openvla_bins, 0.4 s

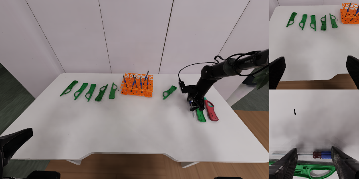R 326 86 569, 1 71 70, 12 -70 70, 58. L -296 100 220, 3 -14 99, 100 2 -2, 99. Camera 479, 1 -71 -70

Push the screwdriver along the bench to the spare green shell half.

128 128 128 128 128 128 148 128 128 128 128 128 128 255
